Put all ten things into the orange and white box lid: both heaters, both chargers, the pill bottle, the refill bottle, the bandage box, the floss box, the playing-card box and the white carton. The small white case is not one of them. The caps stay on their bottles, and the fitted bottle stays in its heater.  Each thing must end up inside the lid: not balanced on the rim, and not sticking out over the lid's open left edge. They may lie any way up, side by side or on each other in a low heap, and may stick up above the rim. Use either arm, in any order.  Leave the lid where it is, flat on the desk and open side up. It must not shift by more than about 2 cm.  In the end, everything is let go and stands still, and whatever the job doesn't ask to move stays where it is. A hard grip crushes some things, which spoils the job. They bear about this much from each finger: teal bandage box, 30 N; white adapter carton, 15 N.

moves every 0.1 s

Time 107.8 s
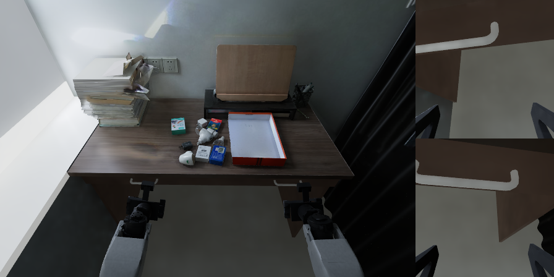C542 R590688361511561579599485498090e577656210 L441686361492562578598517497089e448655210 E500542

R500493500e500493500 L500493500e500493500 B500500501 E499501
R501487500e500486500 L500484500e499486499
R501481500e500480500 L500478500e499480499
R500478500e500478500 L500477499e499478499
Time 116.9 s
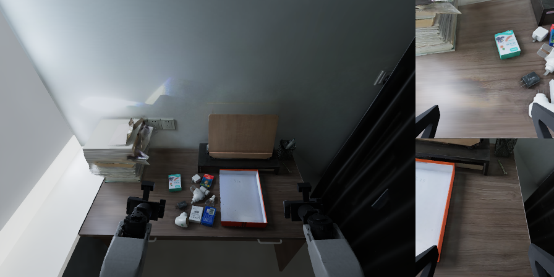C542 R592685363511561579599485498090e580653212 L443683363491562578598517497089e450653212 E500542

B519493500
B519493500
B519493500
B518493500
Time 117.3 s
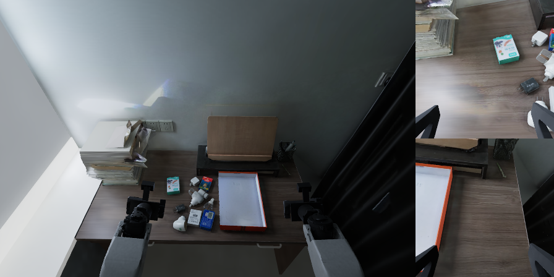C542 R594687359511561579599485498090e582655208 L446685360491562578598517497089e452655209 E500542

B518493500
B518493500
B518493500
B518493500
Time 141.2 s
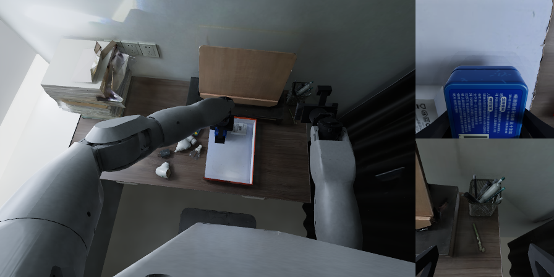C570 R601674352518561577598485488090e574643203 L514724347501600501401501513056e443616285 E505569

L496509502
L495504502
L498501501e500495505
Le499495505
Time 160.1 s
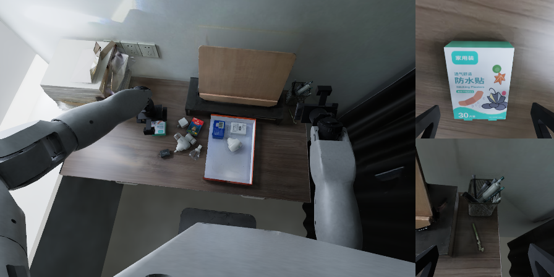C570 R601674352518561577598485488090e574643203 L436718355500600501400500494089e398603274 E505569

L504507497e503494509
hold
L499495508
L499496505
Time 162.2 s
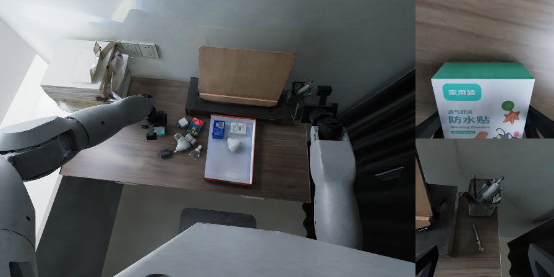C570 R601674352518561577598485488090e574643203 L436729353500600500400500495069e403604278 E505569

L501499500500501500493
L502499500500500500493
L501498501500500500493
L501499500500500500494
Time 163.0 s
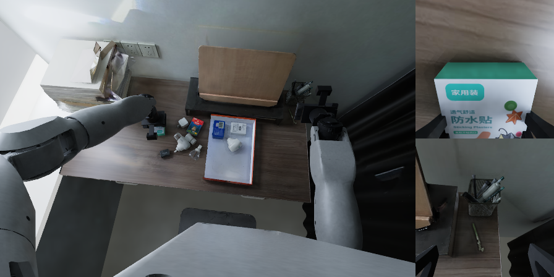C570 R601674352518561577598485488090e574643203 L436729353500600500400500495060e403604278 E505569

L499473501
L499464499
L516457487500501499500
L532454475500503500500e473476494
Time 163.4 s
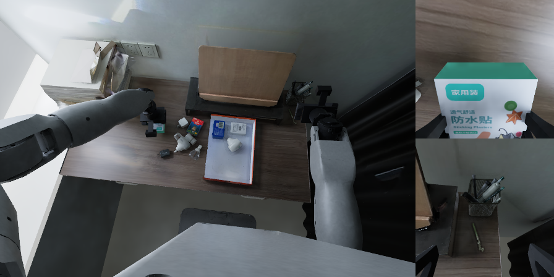C570 R601674352518561577598485488090e574643203 L441714350499600500400499496060e395598276 E505569

L554471462500504499500e486488495
L565488458501505499500
L569500453500505498500
L569503448498505498500
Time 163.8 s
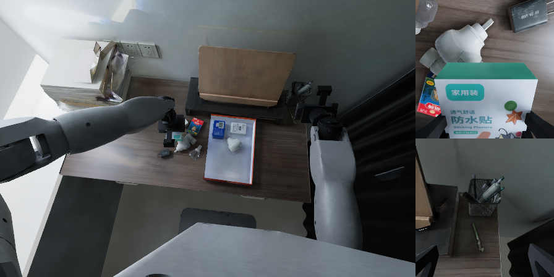C570 R601674352518561577598485488090e574643203 L461708339500600502400500500060e393597275 E505569

L566503449498505499500
L566501453499505499500
L569505452499505499500
L570511451499504499500
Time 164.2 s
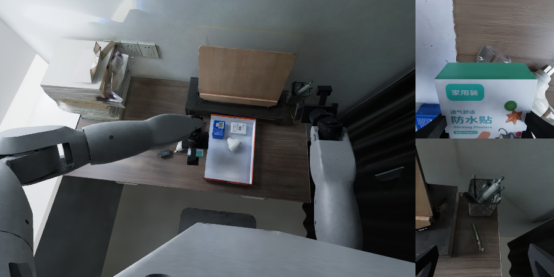C570 R601674352518561577598485488090e574643203 L486709321500600501400500506060e401604276 E505569

L566521452499504499500e539534491
L560528455499505499500e542536487
L542530464498503499500
L524527478
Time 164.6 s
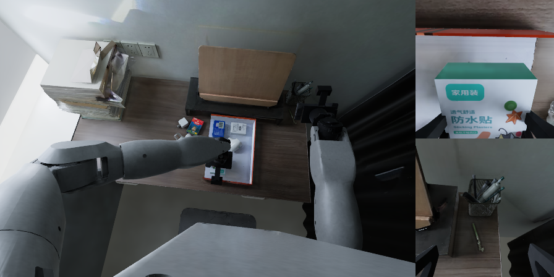C570 R601674352518561577598485488090e574643203 L511720302502600499401502513060e417618272 E505569

L506521492
L496517501
L495511502
L495506501
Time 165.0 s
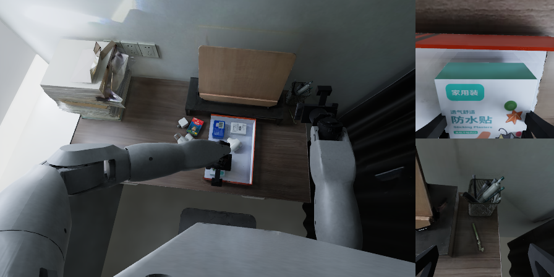C570 R601674352518561577598485488090e574643203 L509726303500600500401500512060e420620271 E505569

L498502500
Le500503494
Le500503494
L500501495
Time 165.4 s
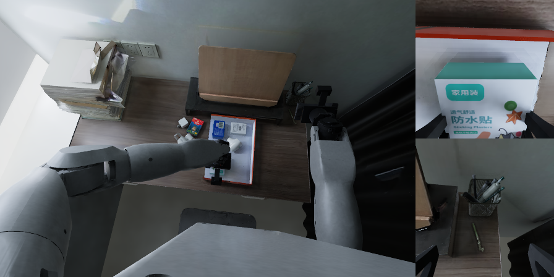C570 R601674352518561577598485488090e574643203 L510726304501600500401501511060e420620270 E505569

L499501496
L499501497
L499500498
hold
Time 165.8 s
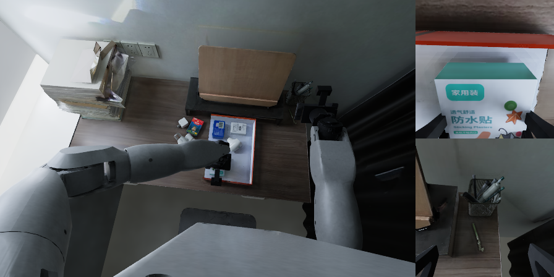C570 R601674352518561577598485488090e574643203 L509726303501600500401501511060e420620270 E505569

hold
hold
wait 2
L500499500501501500519
L500499500501501501519
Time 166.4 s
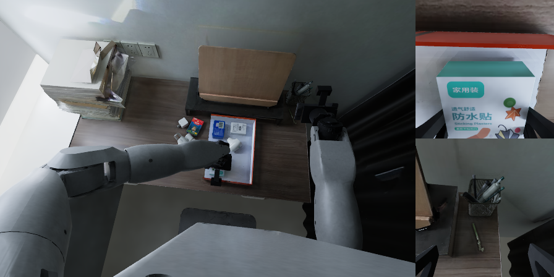C570 R601674352518561577598485488090e574643203 L509726303500600500401500512071e420620270 E505569

L500497500500500500512
L500496500
L497492502
L495488504
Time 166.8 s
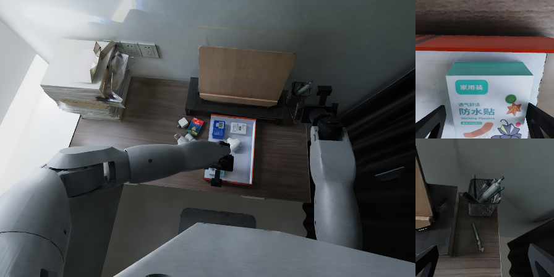C570 R601674352518561577598485488090e574643203 L510725302501600500401501513077e419620270 E505569

L486476513501505501500
L479466524501509501500
L467466546502516500500
L456472560502520500500
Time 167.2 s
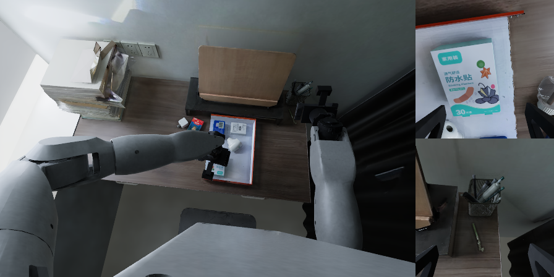C569 R601674352518561577598485488090e574643203 L505716307502600498404503527077e413614274 E505569

L447484569503523501495
L444493568502523502495
L443497566502524503493
L445495567502524502493
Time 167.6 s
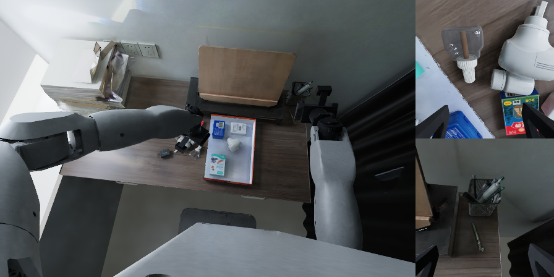C569 R601674352518561577598485488090e574643203 L482714333501600499420502560069e406601284 E505569

L448495567502523501493
L447496570502524501493e507468530
L457505558502520501493e513483521
L468513547502515501493e518497514
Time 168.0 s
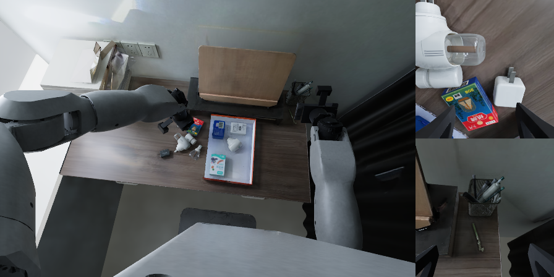C569 R601674352518561577598485488090e574643203 L468715352501600500438501578057e408593291 E505569

L483516527501508501493
L498516508500502501495
L507511496
L507508495e505512493
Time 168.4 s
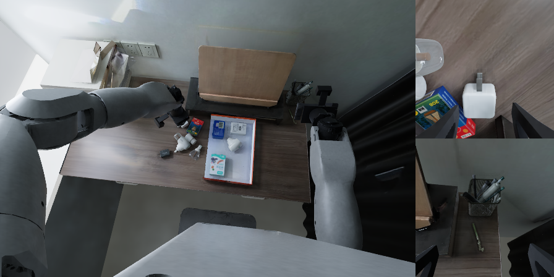C569 R601674352518561577598485488090e574643203 L465720357500600500441499581051e413595293 E505569

L503503498e500509492
L500503497
L496502496
L498499500
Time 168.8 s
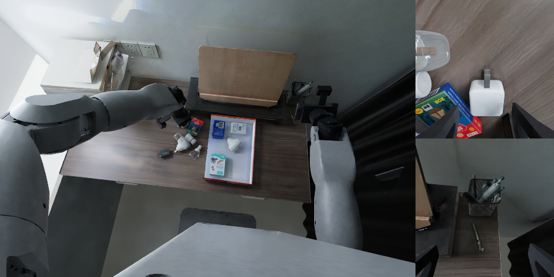C569 R601674352518561577598485488090e574643203 L466721357501600500442500581051e413598291 E505569

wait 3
L498500498
L497501497
L497505496
L498509496
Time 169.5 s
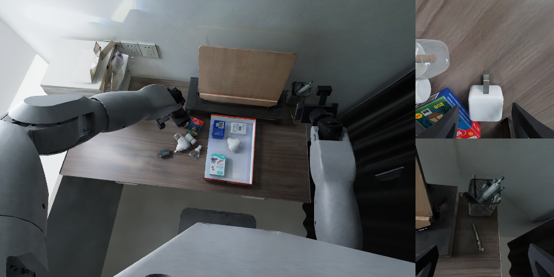C569 R601674352518561577598485488090e574643203 L465722356500600500441500581051e413598291 E505569

L500512497
L501513499
L504512499
L505511500
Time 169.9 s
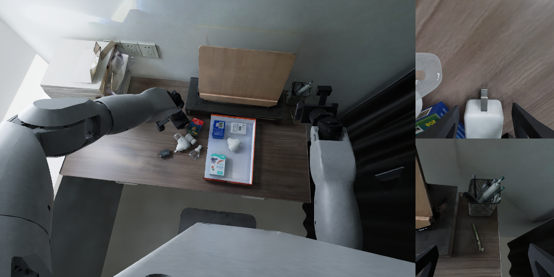C569 R601674352518561577598485488090e574643203 L464727355500600500441500581051e415600290 E505569

L503507500
L501505501
L501502501
hold
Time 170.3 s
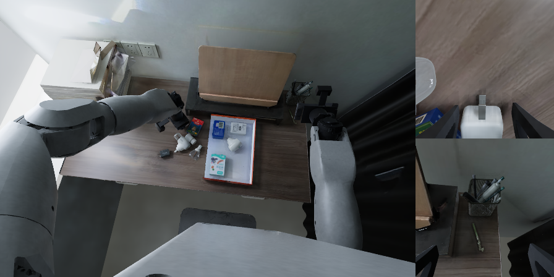C569 R601674352518561577598485488090e574643203 L463729356500600500441500581051e417601290 E505569

L503500499
L503500499
L503500499500501499460
L502500500500501499460
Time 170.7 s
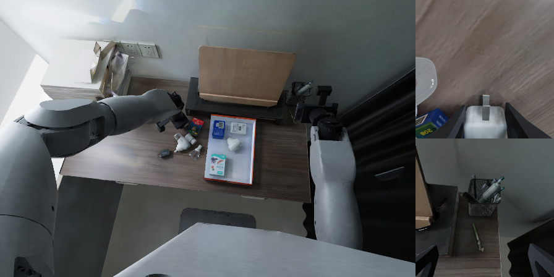C569 R601674352518561577598485488090e574643203 L463729356500600500441500581038e417601290 E505569

L502500500500500500463
L502500500500500500463
L502499500500500500463
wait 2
L498493501
L495487502
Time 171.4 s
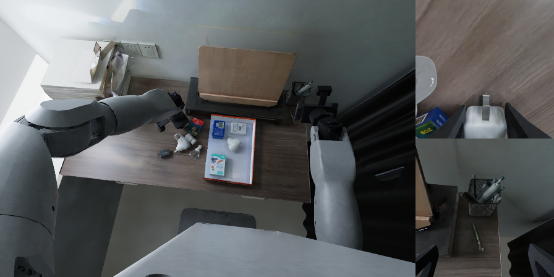C569 R601674352518561577598485488090e574643203 L464729356500600500441500581038e417601290 E505569

L496473500
L497463499
L509449487501496500490
L521441475501493500490
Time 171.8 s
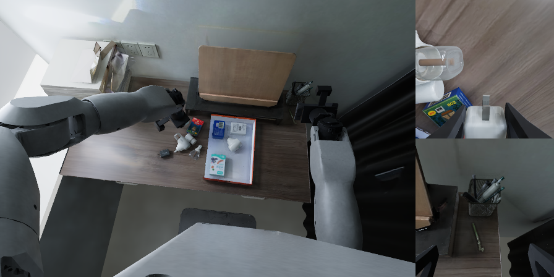C569 R601674352518561577598485488090e574643203 L465718352498600501441499580038e408596289 E505569

L538461452499492498490
L543487438499493499490
L547504429497494500490
L547504432497493499490
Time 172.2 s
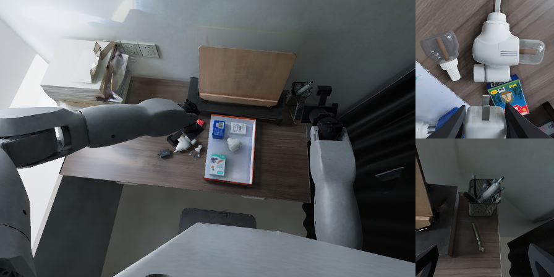C569 R601674352518561577598485488090e574643203 L482708331499600501430498571038e403599283 E505569

L550500437498493498490
L550498441499492499490e513519491
L547508441498493499490e519518495
L546513449499495498490
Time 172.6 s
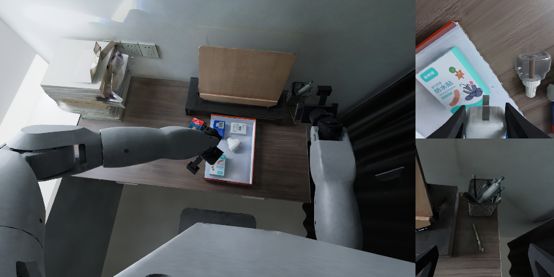C569 R601674352518561577598485488090e574643203 L498710309499600499423500564038e407607278 E505569

L534517469501496499490
L519521477499497499490
L505519492
L495516502
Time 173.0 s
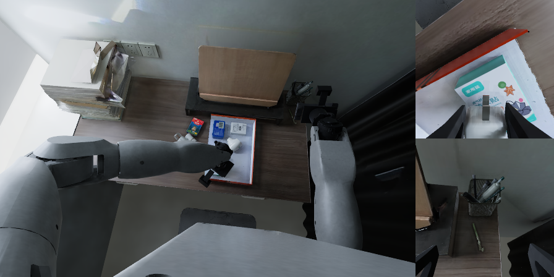C569 R601674352518561577598485488090e574643203 L510717298502600499421502561038e415615275 E505569

L493509507
L495504506
L498500504
L500498502
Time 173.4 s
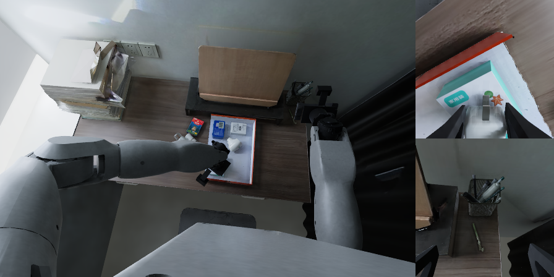C569 R601674352518561577598485488090e574643203 L506721300500600499420500560038e415615274 E505569

L500498503
L500497503
L500497503
L499497503
L499498502
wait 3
L500499500500500500515
L500498500500500501515
L499497501500500501514
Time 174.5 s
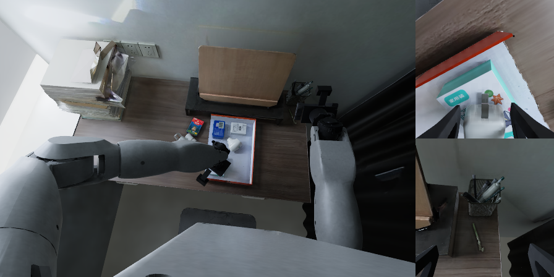C569 R601674352518561577598485488090e574643203 L506721300500600500420500560050e415615274 E505569

L499497501
L497493501
L495488502
L493480509
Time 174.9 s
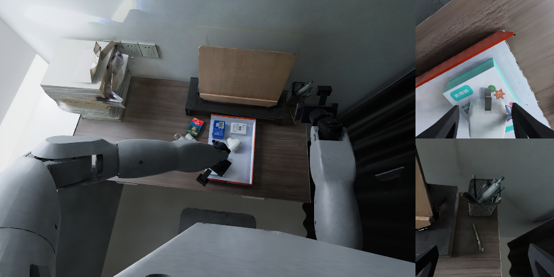C569 R601674352518561577598485488090e574643203 L507718300500600499421501561051e414614275 E505569

L491475516501498500500
L485482534501496500537
L479492548501494501537
L470499560501493502523
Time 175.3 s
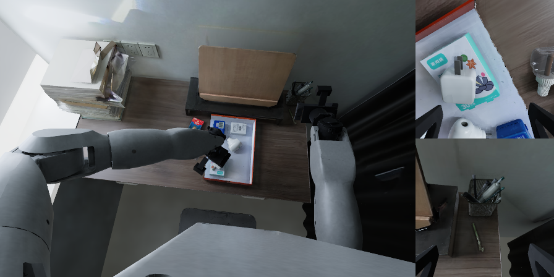C569 R601674352518561577598485488090e574643203 L504712309502600499418502557083e411610277 E505569

L466499566501492501505
L465499568501492501500e501479522
L465498568501493502500e505479524
L469502566501493502500
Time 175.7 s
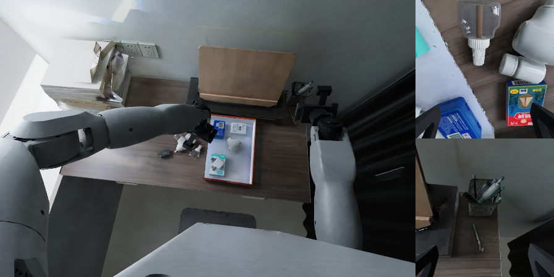C569 R601674352518561577598485488090e574643203 L489713338501600499412501547087e412604285 E505569

L473508561501493501500
L485516540500496501500
L492520524500498501500
L498521507
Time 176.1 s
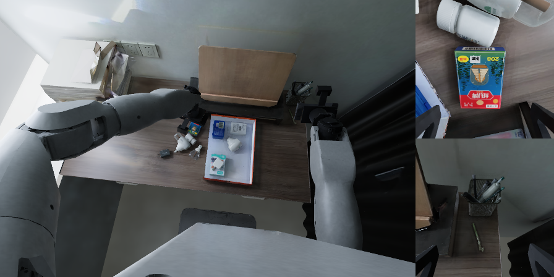C569 R601674352518561577598485488090e574643203 L482718355500600501409500541087e419603289 E505569

L502518498
L502511497
L500507498
L498504499
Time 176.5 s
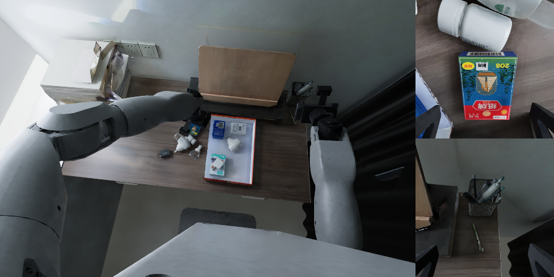C569 R601674352518561577598485488090e574643203 L483722354501600500409501542087e422605290 E505569

L498502499
L499501498
L499501498
L499501498
L499501498
L500501498
hold
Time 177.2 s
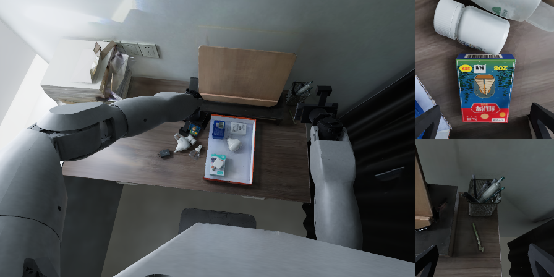C569 R601674352518561577598485488090e574643203 L483723353501600500409501542087e422605289 E505569

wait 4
L500500498
L501502495
L501506495
L500510497
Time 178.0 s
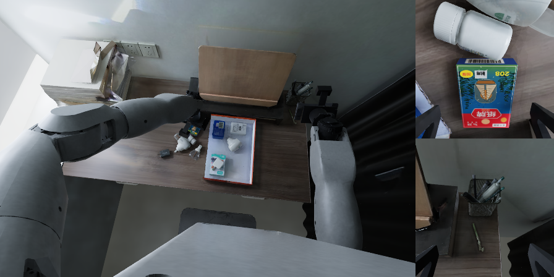C569 R601674352518561577598485488090e574643203 L483724352500600500409500542087e422606289 E505569

L502512499
L501512500
L500508500
L498505500
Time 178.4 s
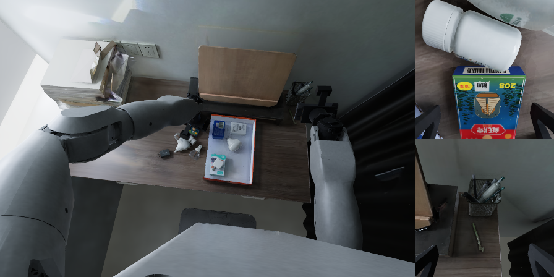C569 R601674352518561577598485488090e574643203 L483729352500600500409500542087e425607289 E505569

L498502501
hold
L500499500500500500460
L501499500500501499460
